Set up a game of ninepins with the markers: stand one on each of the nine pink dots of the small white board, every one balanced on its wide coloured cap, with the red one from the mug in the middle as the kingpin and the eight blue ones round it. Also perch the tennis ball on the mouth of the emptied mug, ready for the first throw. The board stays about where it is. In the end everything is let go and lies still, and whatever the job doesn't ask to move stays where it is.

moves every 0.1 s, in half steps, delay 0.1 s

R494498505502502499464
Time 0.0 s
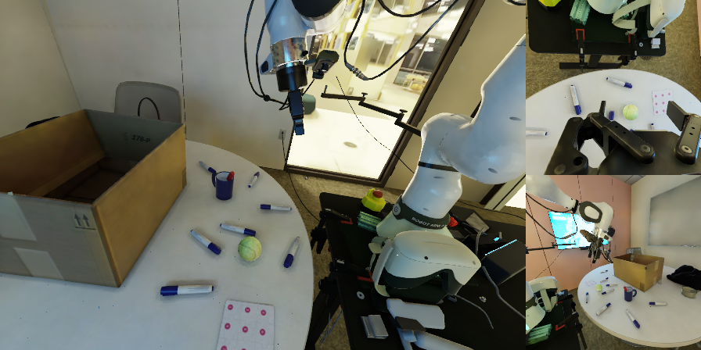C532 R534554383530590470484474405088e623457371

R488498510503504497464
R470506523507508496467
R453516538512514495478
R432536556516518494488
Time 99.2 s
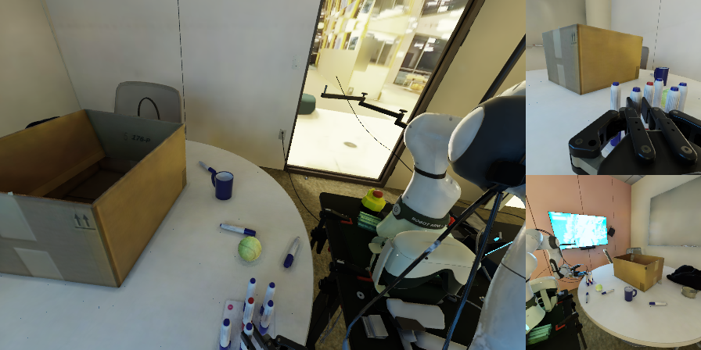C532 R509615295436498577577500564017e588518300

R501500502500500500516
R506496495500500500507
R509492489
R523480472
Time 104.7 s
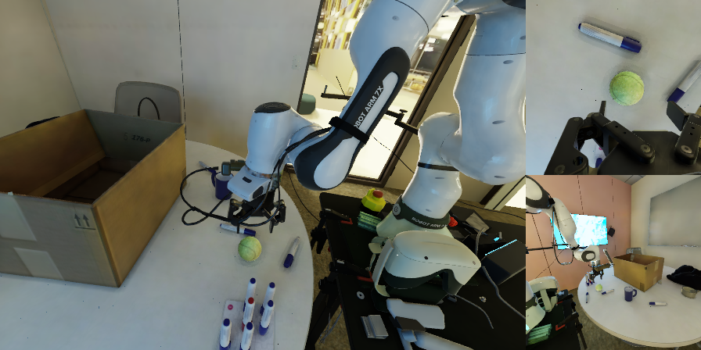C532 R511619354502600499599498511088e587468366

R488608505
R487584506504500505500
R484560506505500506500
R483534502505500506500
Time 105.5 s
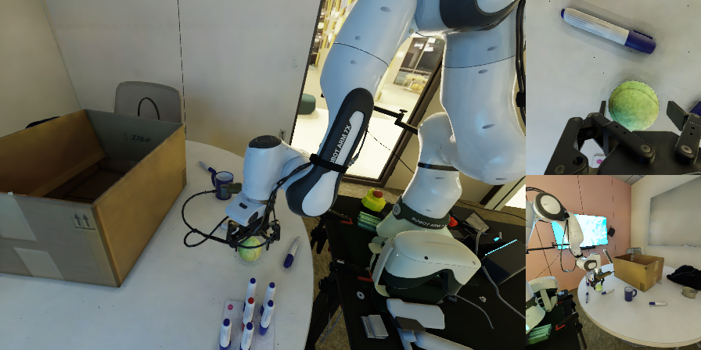C532 R511636354503600498599497511088e574478366

R491502502505500506460
R493502504505502506460
R494502502504502505460
R498502501503502503460
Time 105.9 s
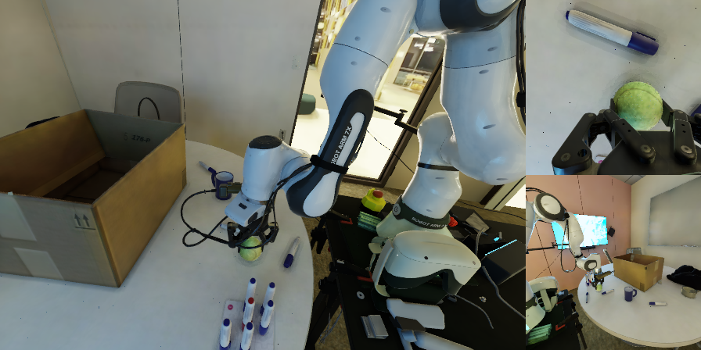C532 R510636354502600499599498512064e574478366

R501502502501502502460
R501500502500502503460
R501500502498500501460
hold
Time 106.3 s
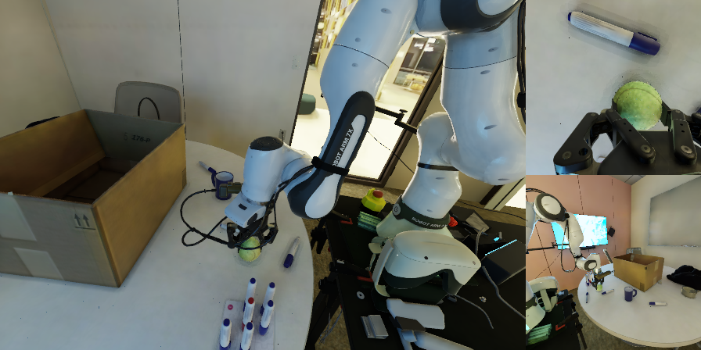C532 R509636354500600500599500511060e574478365

R504500502
R504500502
R504500502
R504500502
R504500502
R504500502
R504500502
R504500502
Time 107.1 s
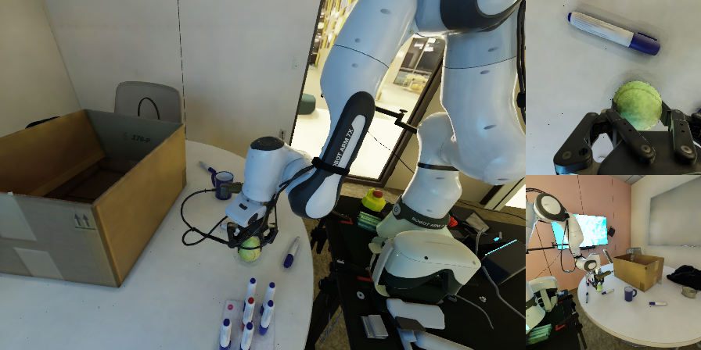C532 R509636354500600500599500510060e574478365

hold
hold
hold
hold
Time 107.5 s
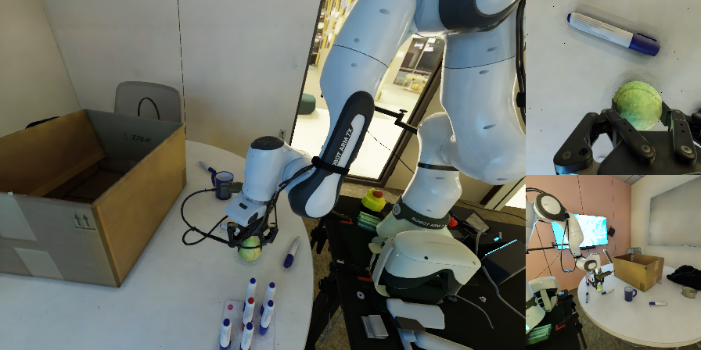C532 R509636354500600500599500511060e574478366

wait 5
R503492497
R503484497
R494462521
R484440543502502499490
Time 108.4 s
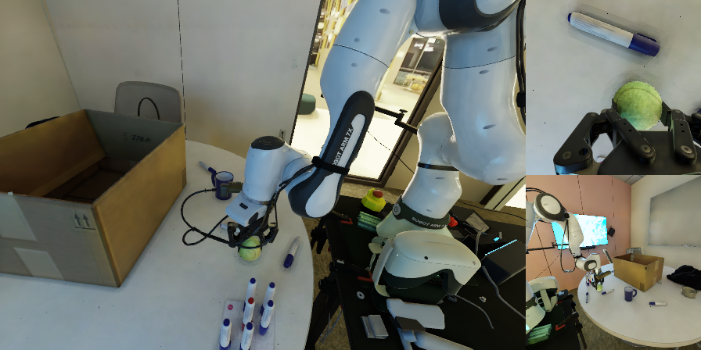C532 R509636354500600500599500511060e574478366

R462418588502530499490
R444402622500558500490
R427394648500584500490
R419396660500602500490
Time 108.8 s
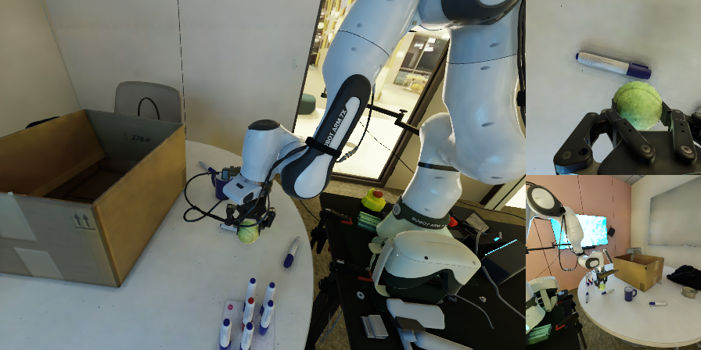C532 R506628368500600500600500497060e578474370

R414404661500610500490
R412412658500612500490
R409420655500614500490
R405426653499618498490
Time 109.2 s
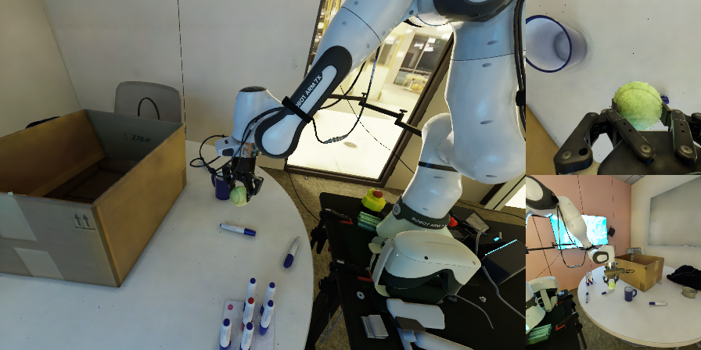C532 R496616395500600501585501447060e581472376

R407442641499602498490
R408458629499586498490
R422488596499556498490
R433510566499534498490
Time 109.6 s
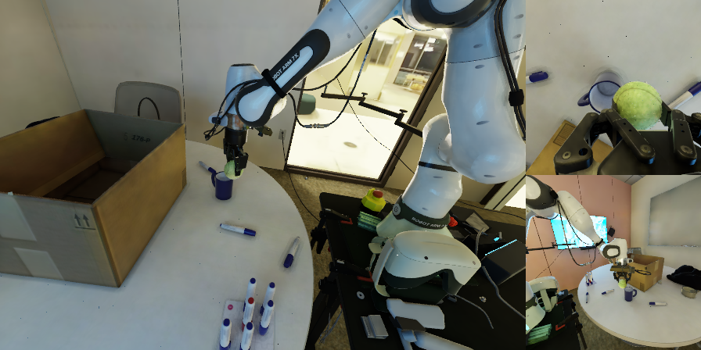C532 R487607418500600501551501414060e579475380

R448520532499518498490
R458522510499512498490
R465510496499510498490
R468498493498508501490
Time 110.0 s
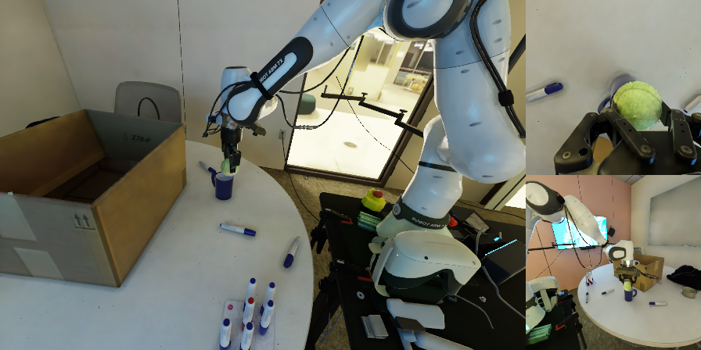C532 R484610425501600501544500410060e574480383

R469488492498508501490
R471484491498508501490
R472484492498508501490
R474486491498508501490
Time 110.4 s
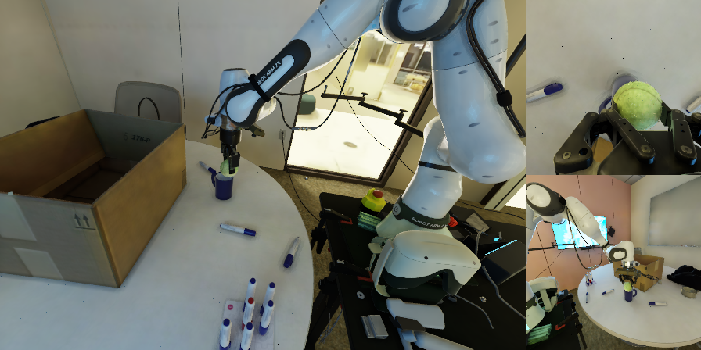C532 R483612425501600501543500410060e573481383

R478494490
R485504492
R493516495
R497522500
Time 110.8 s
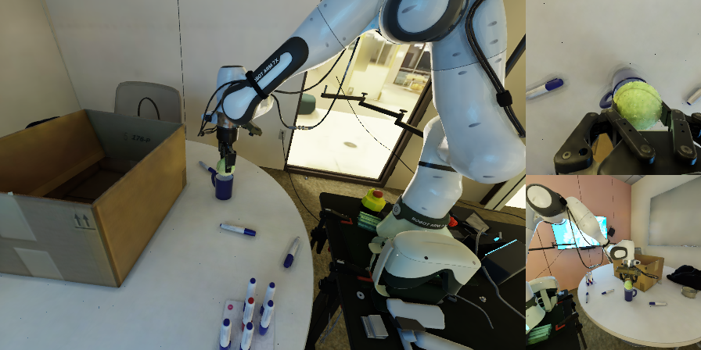C532 R480610424500600500541500409060e572481383

R500526503
R497524503
R495520504
R493516504
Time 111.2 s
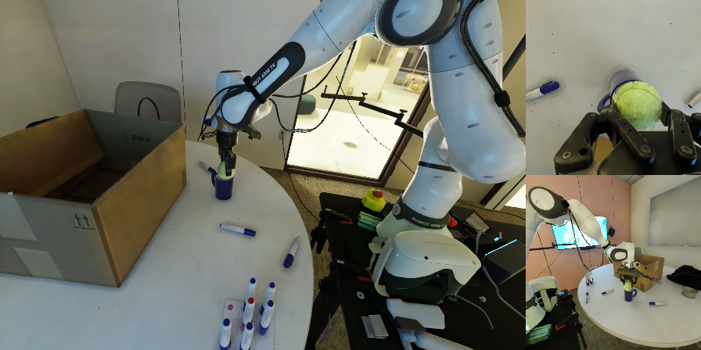C532 R481614423502600499541499409059e571483383

R493510504
R493508504
R495506504
R495504504
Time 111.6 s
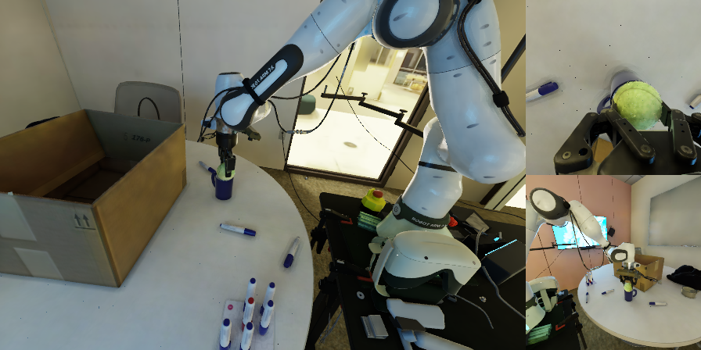C532 R481615424502600499541498409059e570484383

R495504504
R495504504
R495504504
R497504503
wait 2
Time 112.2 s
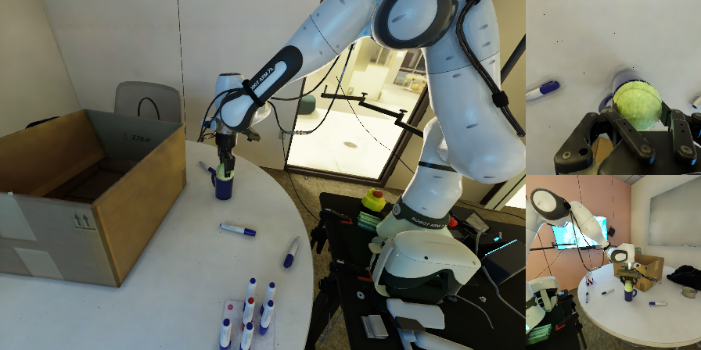C532 R480616424501600500541500409059e570484383

hold
hold
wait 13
R503498500500500500529
R503498500500500500529
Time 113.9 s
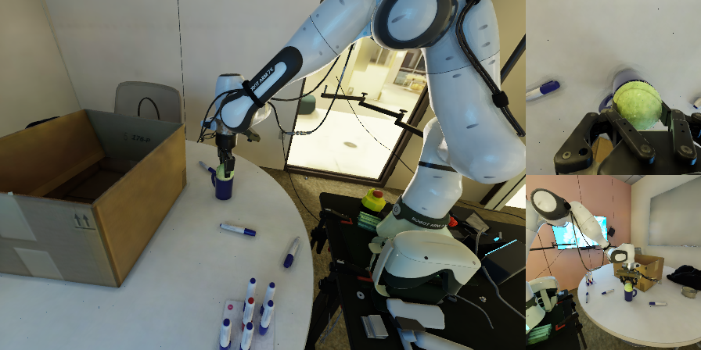C532 R480616424500600500541500409059e570484383

R502498499500500500529
R502498499500500500521
R500488497500500500511
R500480497
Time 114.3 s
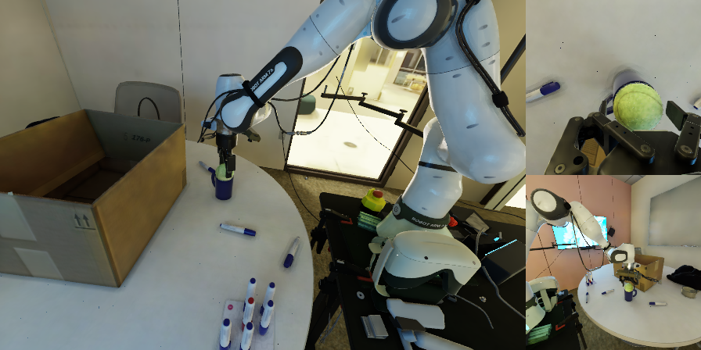C532 R480616424500600500540500409087e570484383

R500456497
R503434497
R499394508
R497362521
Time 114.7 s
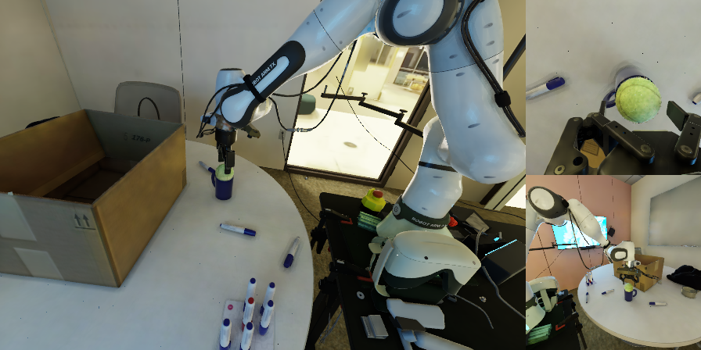C532 R478610425498600501540501409088e572482382

R474382562503528500464
R453418601507554505464
R438488627509574508467
R428546634508584509478
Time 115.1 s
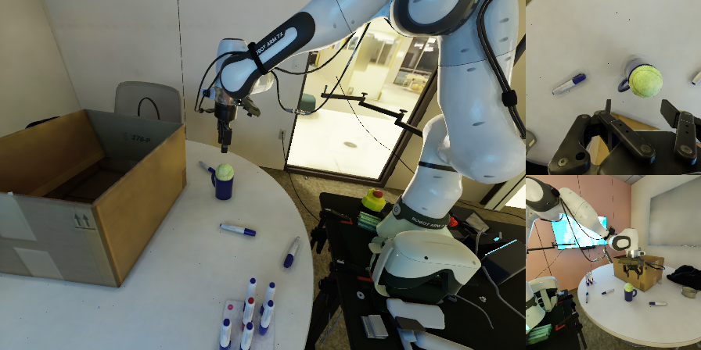C532 R475592433494600503525504403069e575478383

R421590626505582512488
R414614621506578513500
R415624613505572515500
R418622607503568516500
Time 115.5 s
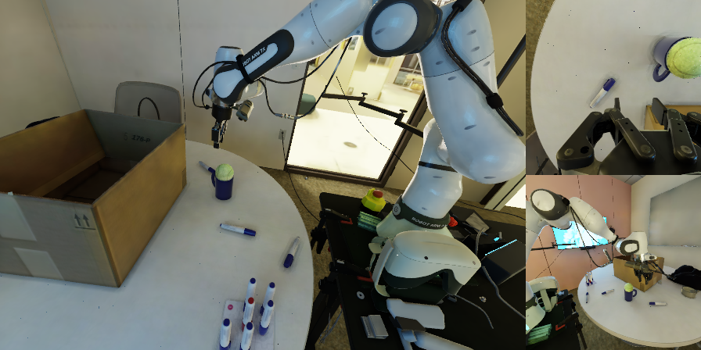C532 R467600451490599509484507402052e567488386

R422622599503568519500
R425624594501570520500
R435630577501564520500
R441636567499558520500
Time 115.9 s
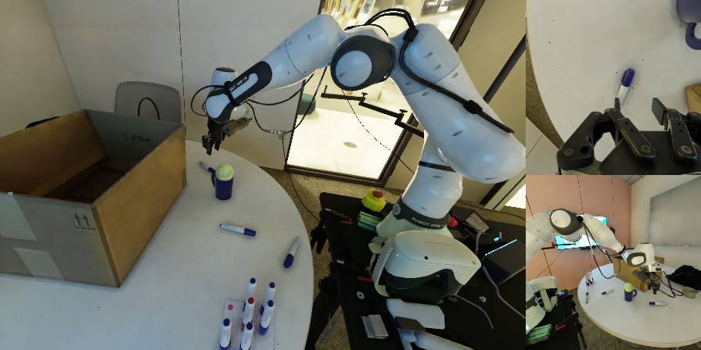C532 R460616464485598514450505414052e558505391

R453620546499540514500
R462602533499522508500
R470576523498510504500
R473558518500506503500
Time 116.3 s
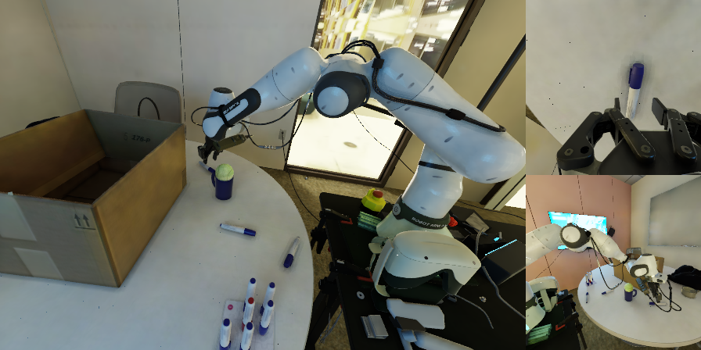C532 R456630469482597518434501425052e554519394

R478544514
R484540512
R488534510
R492530509
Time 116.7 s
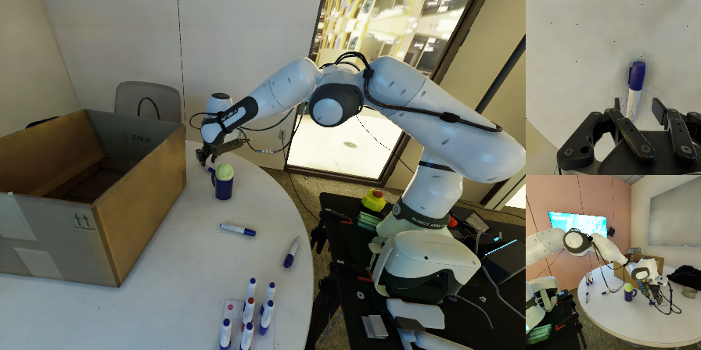C532 R453635470481596519432501426052e553525395

R492530509
R494530508
R495530507
R495532507
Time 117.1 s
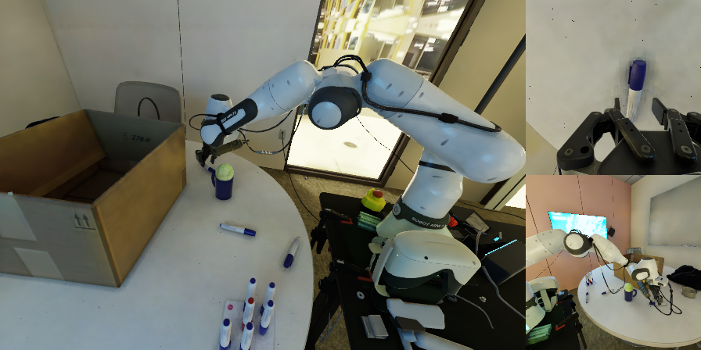C532 R452636471481596519432501426052e553527396

R498530507
R498528507
R498524507
R497524505
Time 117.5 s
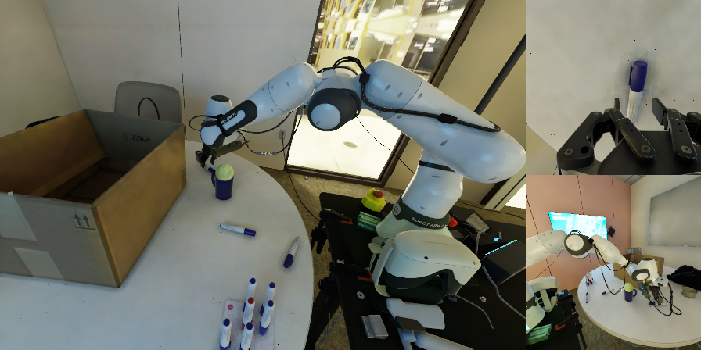C532 R452637471481596519432501426052e553528396

R497522505
R497524505
R498522504
R497516500
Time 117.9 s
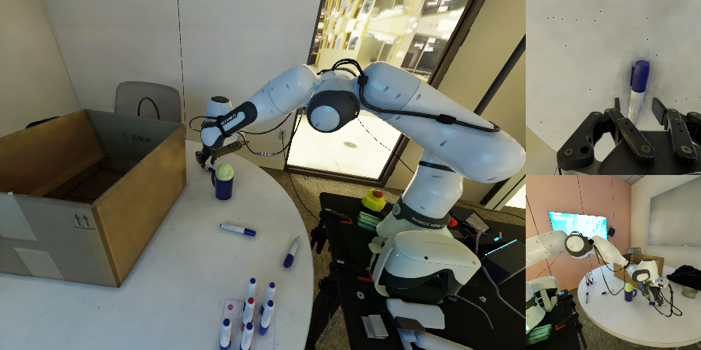C532 R452639472481596519432501427052e553529397

R497506497
R495498494
R498494494
R499494496
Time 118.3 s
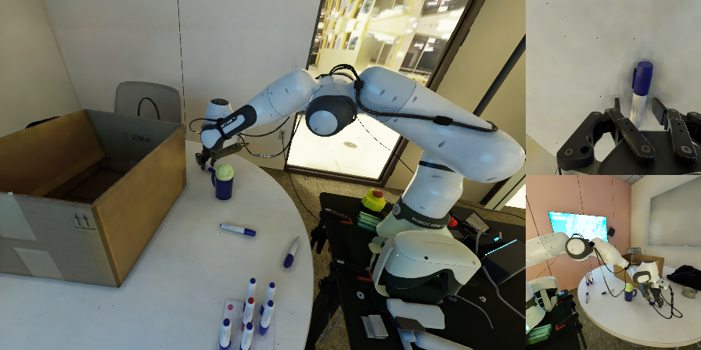C532 R452641472481596519432501427052e553532398

R503498497
R506500498
R506500498
R504500499
R504500499
R504500499
R504500499
R504500499
R504498499
R504498499
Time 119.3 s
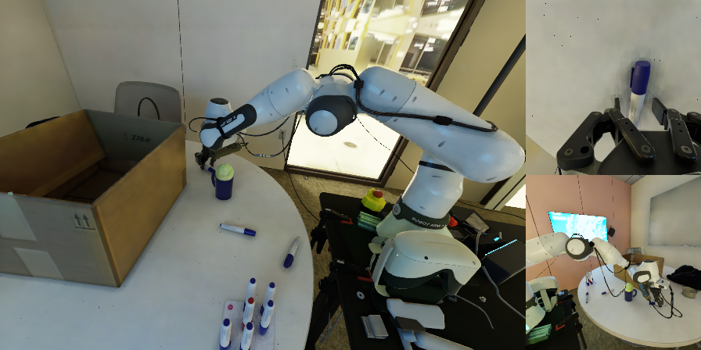C532 R452640472481597518432500427052e553532398

R502496499
R502496499
R500494500
R502496499
R502496499
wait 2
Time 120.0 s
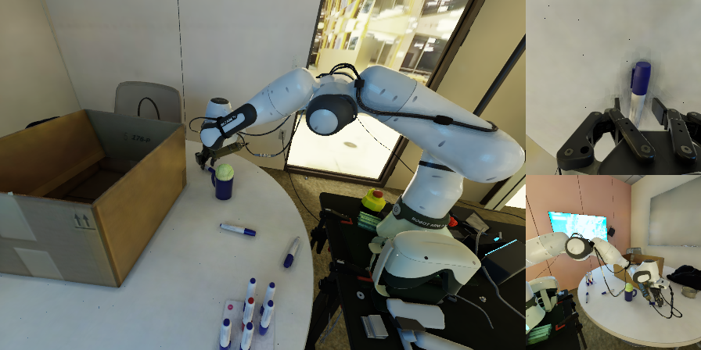C532 R452640472481597518432500427052e553531398

hold
hold
hold
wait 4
R498500504500498500460
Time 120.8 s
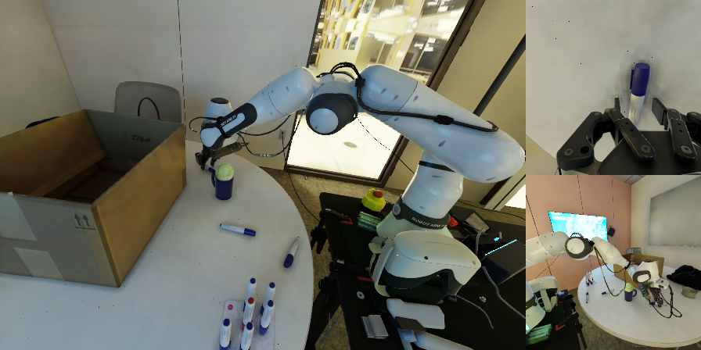C532 R452640471482597518432500427052e553531397

R500500503500498500460
R498500501500498500460
R498500501500500500461
R498500501500500500472
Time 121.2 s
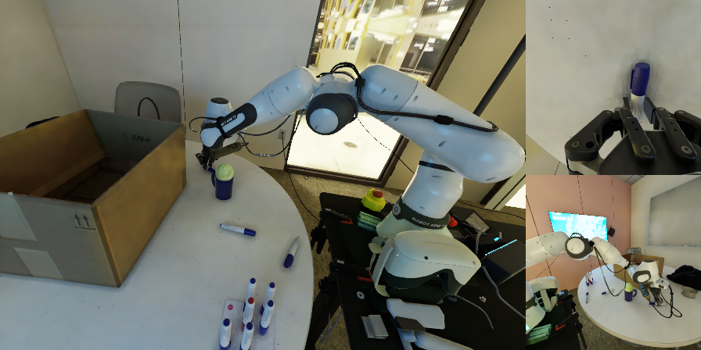C532 R452640471482597518432500427023e553531397

R498500501500500500482
R498500501500500500483
R498500501500500500483
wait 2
R498490501
R498480501
R506462500
R515446495500498500490
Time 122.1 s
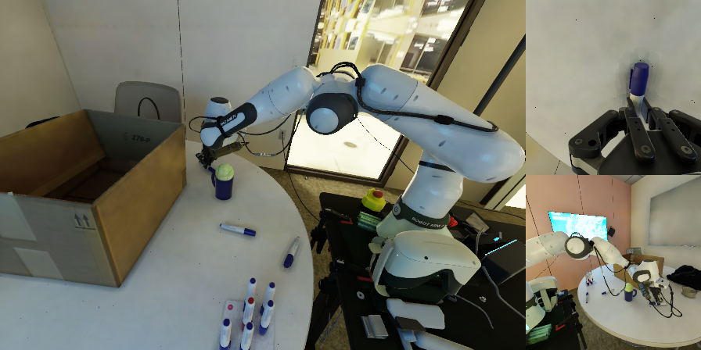C532 R452639471481597518432500427017e553530397

R531424487500494497490
R544408478499490496490
R555396463499482493490
R563388454498476491490
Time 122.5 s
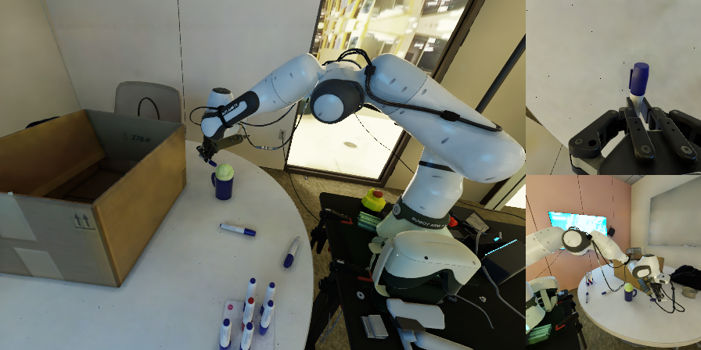C532 R453629472480596518435501424017e555521396

R571388439498466489490
R576392426497456487490
R582398408494446484490
R583402394493440482490
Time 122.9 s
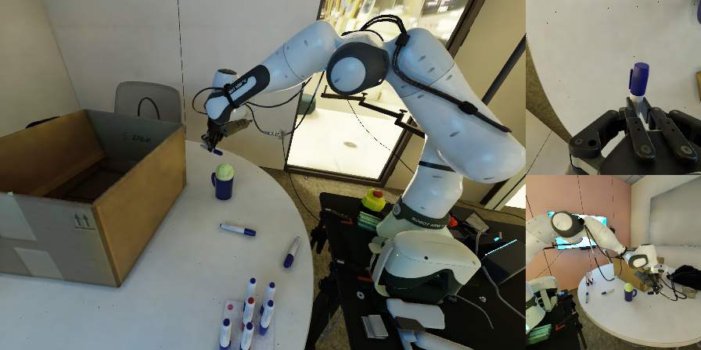C532 R458613466481597516450504414017e559504392

R586408376491432484490
R585412363491428484490
R587424340493418485490
R588432324491410487490
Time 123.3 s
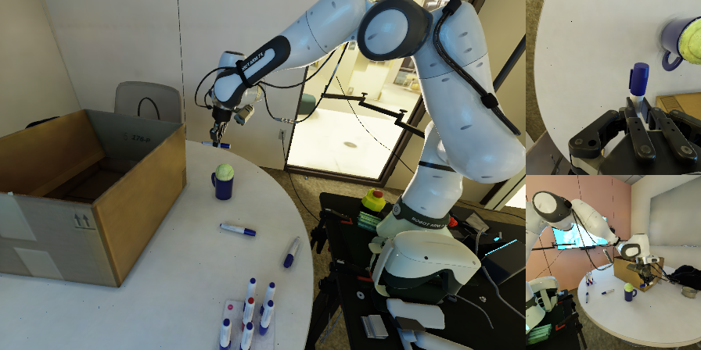C532 R466599451484598508483505402017e569487388

R584452306491406489490
R580468299491402489490
R571490301492402494490
R563508303492402497490
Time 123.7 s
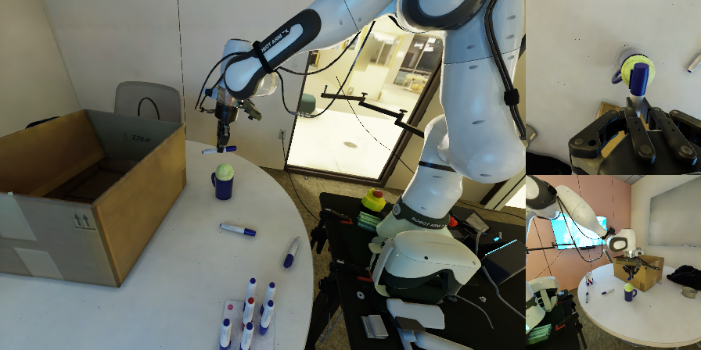C532 R474593422488599497532501405017e580475382

R550528309490402501490
R536542315489400502490
R516560325485400507490
R498574333482400513490
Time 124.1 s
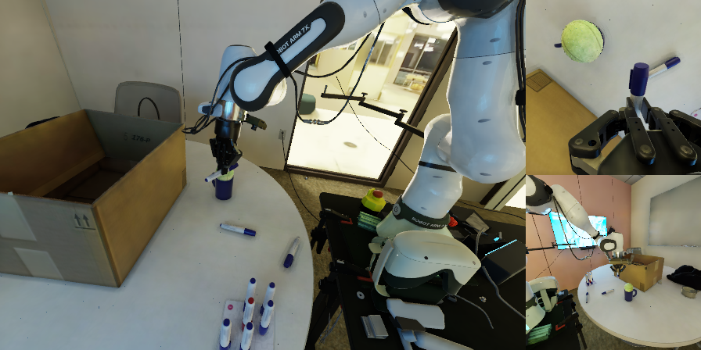C532 R481597391494599487577496436017e584471377

R474596348482412516490
R456616361485422516490
R438628392486450512490
R420634416489474509490
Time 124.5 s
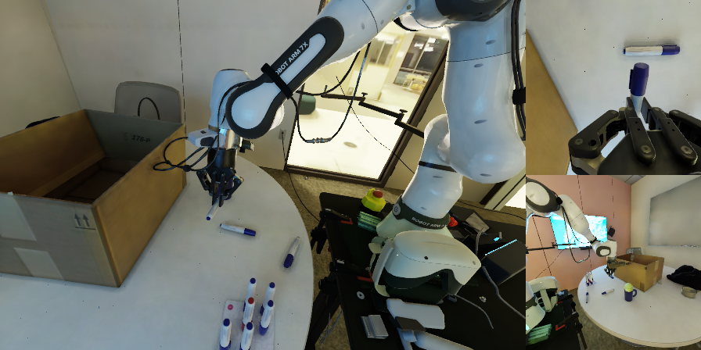C532 R482609366498598479598497479017e578475375

R409622452492492507490
R403612476495500504490
R415592494
R426578506
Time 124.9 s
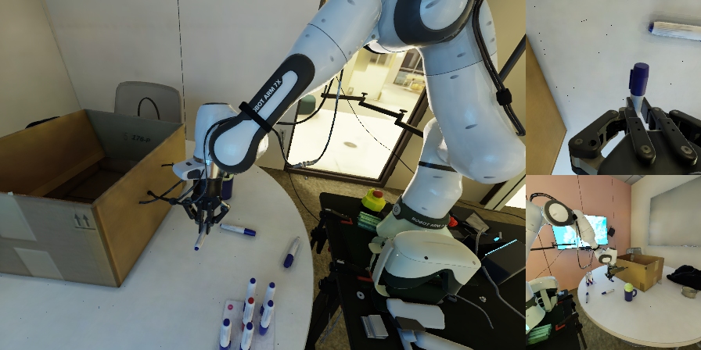C532 R474625357498597475599499488017e566486376

R445560513
R459546514
R469530513
R475520511
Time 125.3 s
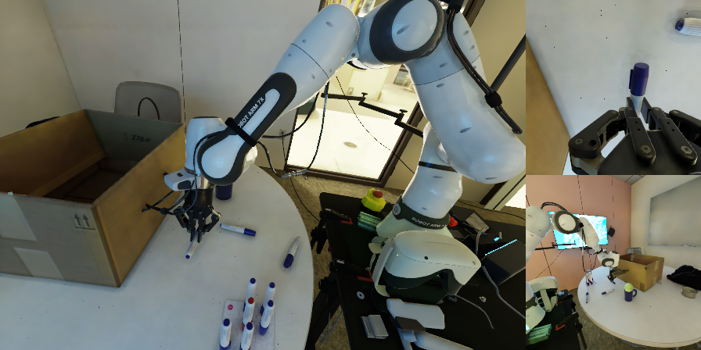C532 R469633356498597474599498488017e561494377

R478514511
R479512510
R484512509
R490512506
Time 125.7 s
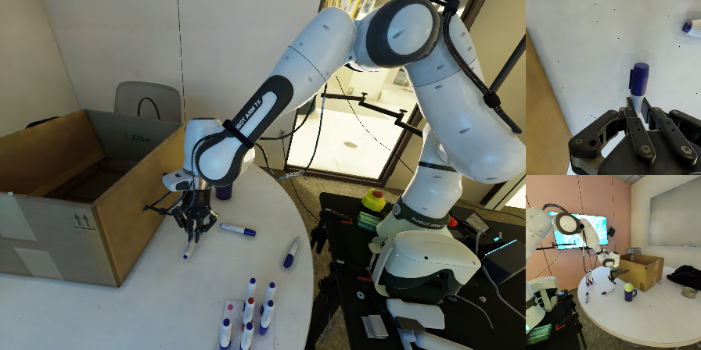C532 R467634357497597474599499488017e560496376

R494512502
R498510501
R500510500
R502512499
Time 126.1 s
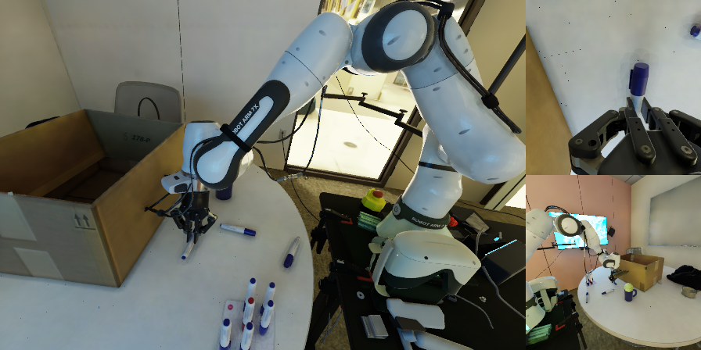C532 R466636358497597475599500487017e559498376

R502512499
R502514499
R502510499
R502508499
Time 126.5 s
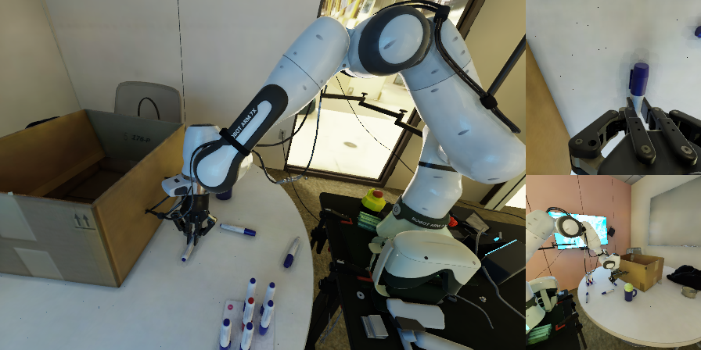C532 R466638358497597475599500487017e558499376

hold
hold
hold
R502496499
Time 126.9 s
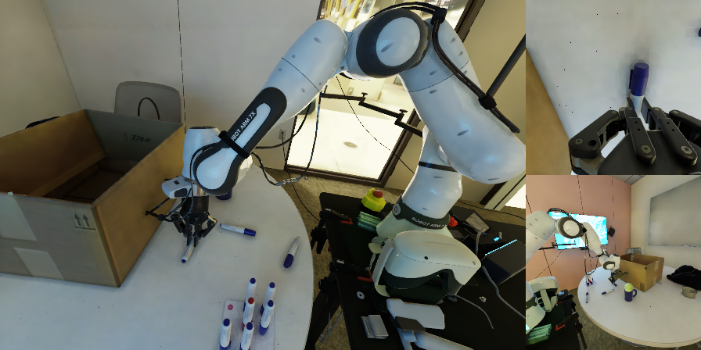C532 R466639358497597475599500487017e557500376

R503496500
R503496500
R503496500
R503496500
R503496500
R503496500
R503496500
R503496500
R503496500
R503496500
R503496500
R503496500
R503498500
R504498499
R504500499
R504500499
R504500499
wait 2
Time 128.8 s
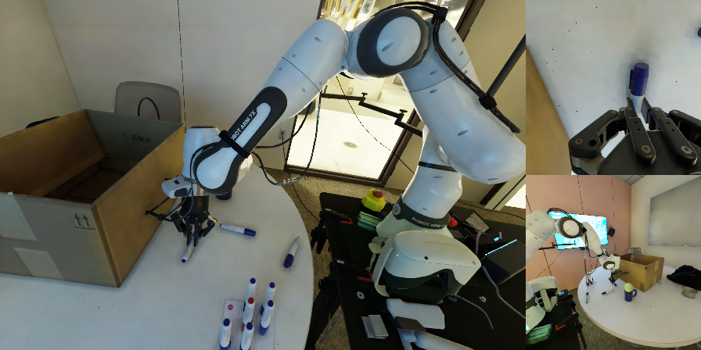C532 R466639358497597475599500487017e557500376

hold
hold
hold
R500500500500500500527
R500500500500500500527
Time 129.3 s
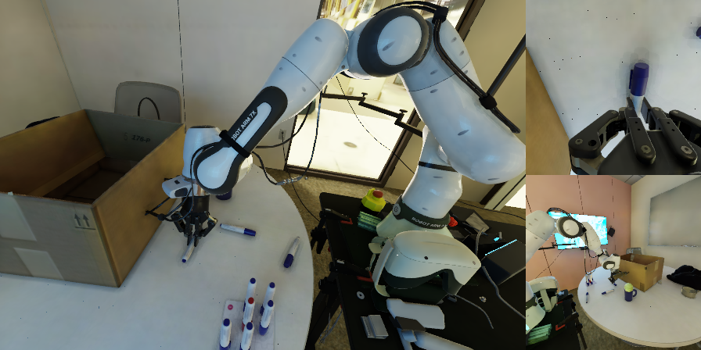C532 R466639358497597475599500487017e557499376

R500500500500500500527
R500500500500500500518
R500492500500500500508
R500486503
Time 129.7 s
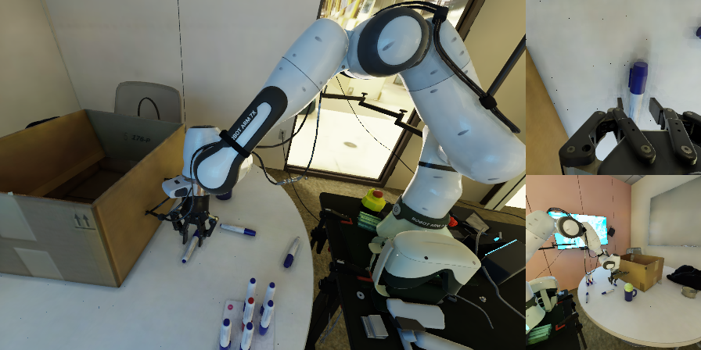C532 R466639358497597475599500487045e558499376

R500466503502500499500
R501450504506500498500
R504450499520500496500
R508456493536500493500
